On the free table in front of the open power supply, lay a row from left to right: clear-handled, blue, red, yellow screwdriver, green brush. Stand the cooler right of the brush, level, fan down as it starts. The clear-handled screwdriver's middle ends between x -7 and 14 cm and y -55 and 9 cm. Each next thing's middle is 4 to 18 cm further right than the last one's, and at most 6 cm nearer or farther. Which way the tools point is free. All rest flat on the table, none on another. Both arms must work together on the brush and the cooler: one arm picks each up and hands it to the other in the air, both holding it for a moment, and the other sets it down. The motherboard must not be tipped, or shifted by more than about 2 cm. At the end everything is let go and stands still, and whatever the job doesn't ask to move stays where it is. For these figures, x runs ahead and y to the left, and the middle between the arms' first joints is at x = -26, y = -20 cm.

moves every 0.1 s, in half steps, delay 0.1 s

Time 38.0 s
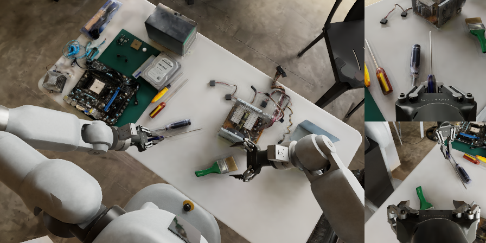C575 R539750285437577504506500600095e618673199 L480777309558580516525501403018e373650300

L498528492
L498522492
L496518493
L497512495
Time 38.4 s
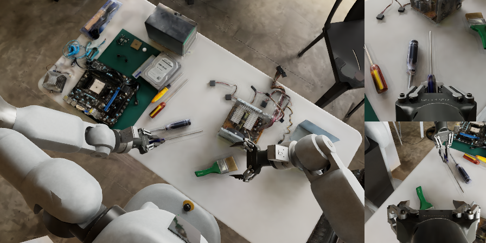C575 R539750285437577504506500600095e618673199 L481782307558580516525501403018e375653303

L495512496
L497514495
L495516496
L496516497
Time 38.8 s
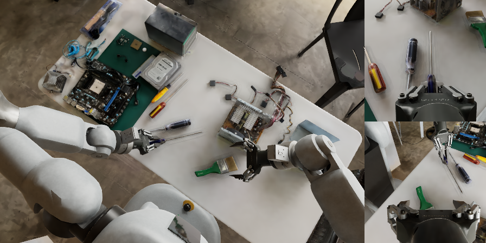C575 R539750285437577504506500600095e618673199 L481783307558580516525501403018e376655304

L496514497
L495508496499502503522
L495506496498502501522
L498502496500500500519
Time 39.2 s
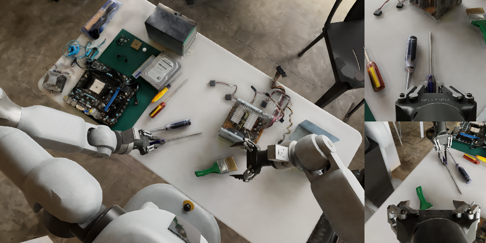C575 R539750285437577504506500600095e618673199 L481785307557580515524501403026e376655305

L497502499500500500506
L498502496
L496502497
L496502500
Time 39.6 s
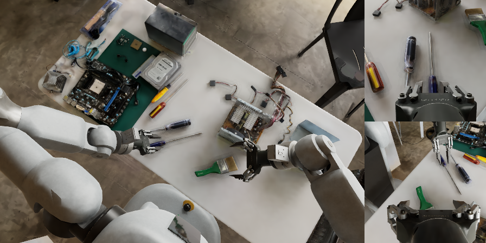C575 R539750285437577504506500600095e618673199 L481785307558580515524501403038e376655305

hold
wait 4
L500474500
L501446502
L506434515502494499500
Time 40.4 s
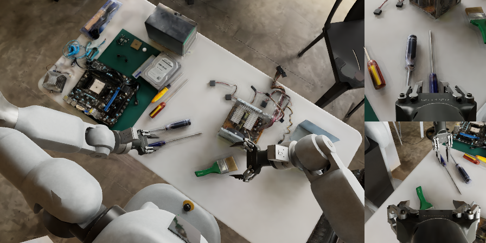C575 R539750285437577504506500600095e618673199 L479783307557581515524501403038e375653303

L504438525501490497500
L495460539499480498500
L492478549500468500500
L488492556501464502500
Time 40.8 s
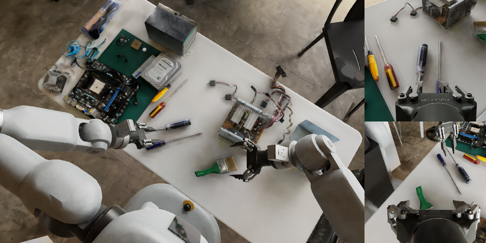C575 R539750285437577504506500600095e618673199 L477774313554581521536500407038e371647297

L487496558500466500500
L489500557502470499500
L490502555502474499500
L492500542500478500500
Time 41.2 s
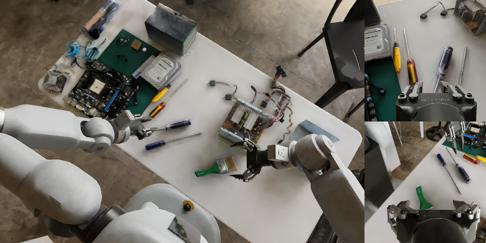C575 R539750285437577504506500600095e618673199 L474774324547582534558500418038e371648298

L496498527502488499500
L500496522502492499500
L496500522500488500500
L498498523500488500500
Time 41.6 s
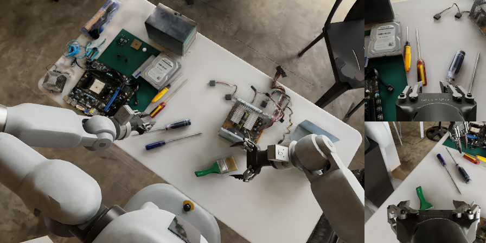C575 R539750285437577504506500600095e618673199 L472774330543582538566500425038e372649299

L501498520502492499500
L500498518502494499500
L499498516500494500500
L501498515502494499500
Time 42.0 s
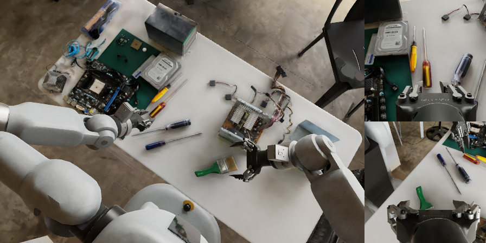C575 R539750285437577504506500600095e618673199 L471774333541582541570500429038e372650299

L501496515502494499500
L499498512500494500500
L500498509
L504498507
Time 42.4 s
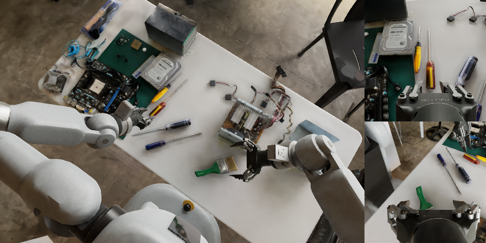C575 R539750285437577504506500600095e618673199 L470774335539582542573501432038e372651300

L505498504
L505496504
L504496503
L504496503
L503498501
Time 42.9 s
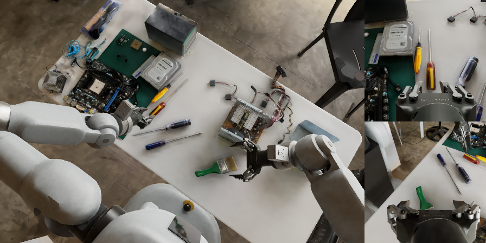C575 R539750285437577504506500600095e618673199 L470774335539582543573501432038e373651300

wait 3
L514518511
L524538521
L521544527
L511544526
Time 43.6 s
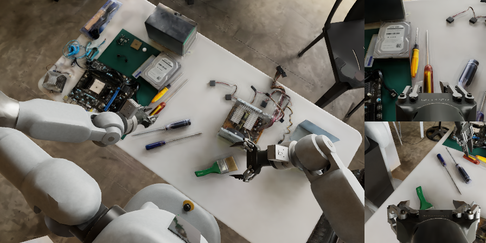C575 R539750285437577504506500600095e618673199 L475778338540581543573500432038e376655304

L507540519
L503536514
L497522508499498503461
L492510502499498503461
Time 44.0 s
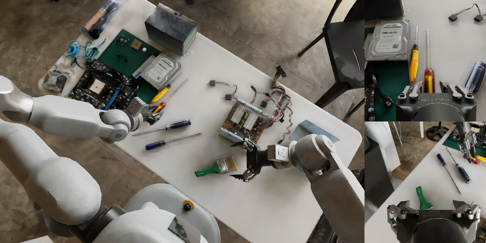C575 R539750285437577504506500600095e618673199 L478785341539581543573500432033e380660309

L495504498501500502474
L496504497500500500479
L496504497500500500479
L496504497498500501479
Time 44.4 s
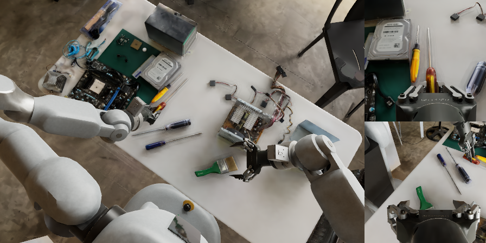C575 R539750285437577504506500600095e618673199 L478785342539581543574501432022e380660309

L493482495
L490458489
L497440490
L504438491
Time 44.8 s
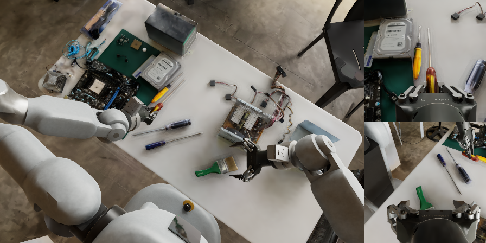C575 R539750285437577504506500600095e618673199 L475781340538582543574501433022e378657307

L504462495
L508484498
L504494500
L504496503
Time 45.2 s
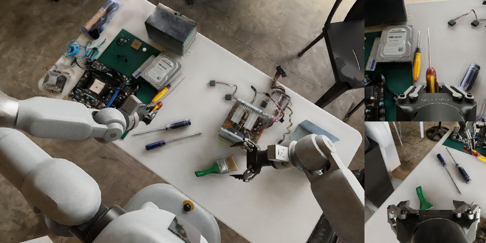C575 R539750285437577504506500600095e618673199 L475775339538582543574501432022e375654303

L504496503
L504496503
L504496503
hold
hold
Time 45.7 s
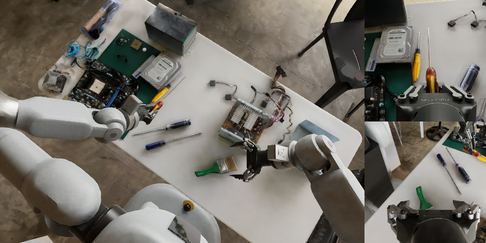C575 R539750285437577504506500600095e618673199 L475774339538582543574501432022e375654303

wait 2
L509500473500512500490
L517500446500526500490
L518504426498530501490
L518504426498530501490
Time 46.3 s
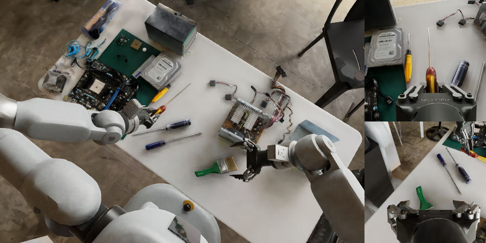C575 R539750285437577504506500600095e618673199 L478774333544581539565501424022e374653303

L520502425498530501490
L517502428498530501490
L518502426497530499490
L517502428498528501490
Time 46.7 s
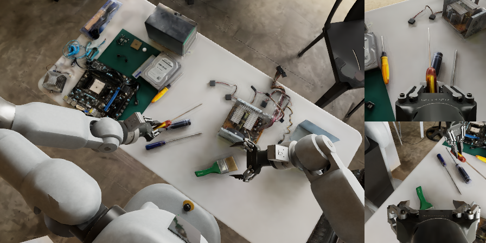C575 R539750285437577504506500600095e618673199 L483773319551581528546502411022e374653302

L516506426498530501490
L521506426497534499490
L514518432496526502490
L514522443498516501490
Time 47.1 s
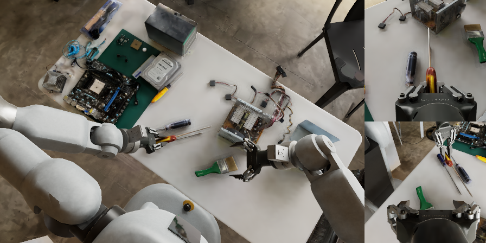C575 R539750285437577504506500600095e618673199 L487774306556581517526502403022e375654303

L508518460498510501490
L503522476
L501528484
L497532486
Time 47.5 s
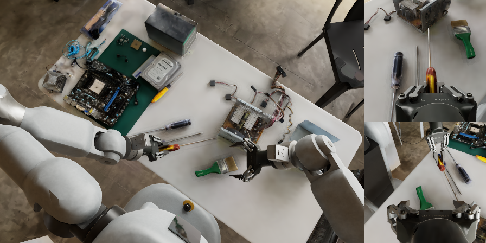C575 R539750285437577504506500600095e618673199 L490778299557581513520501402022e378657307

L497526490
L496522493
L496518493
L495512496
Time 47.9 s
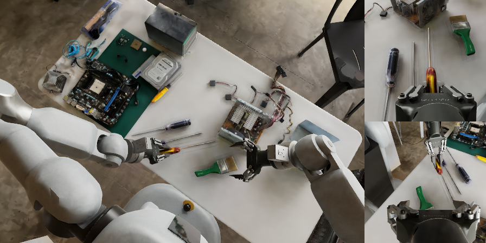C575 R539750285437577504506500600095e618673199 L490782297557581513520501402022e380661309

L495512496
L496514497
L495516496
L496516497
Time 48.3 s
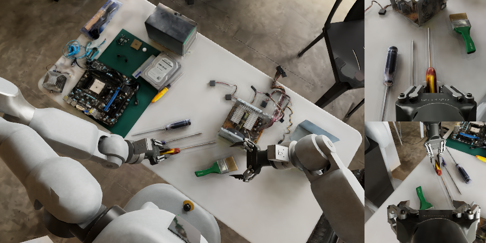C575 R539750285437577504506500600095e618673199 L490784297557581512520501402022e381662310

L495512498
L495508498500500500519
L496504497498500501519
L494504496498500501516
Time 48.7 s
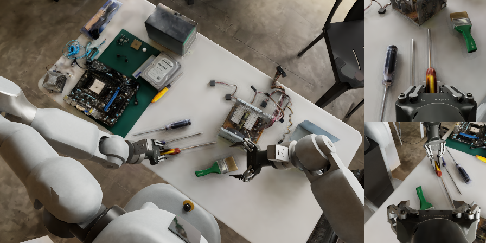C575 R539750285437577504506500600095e618673199 L490785297557581512520501402029e382663310

L496504497500500500505
L497504499
L496504497
hold
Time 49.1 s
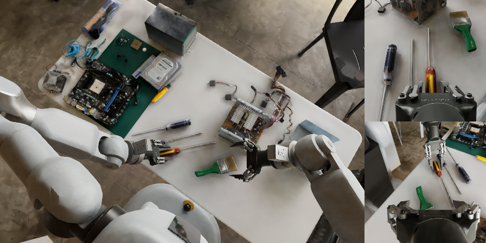C575 R539750285437577504506500600095e618673199 L490785297557581512520501402039e381662310

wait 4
L498472501
L499442503
L503430519502496499495
L500434531502492499495
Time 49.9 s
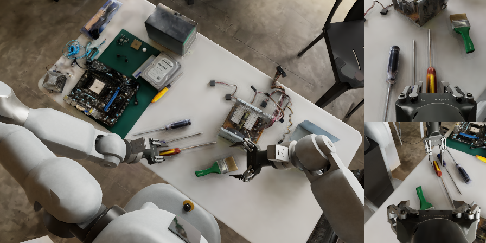C575 R539750285437577504506500600095e618673199 L488779298556582513521501402039e378658307

L491460552502486499500
L488480565504480498500
L481494573504478500500
L479498574504480500500
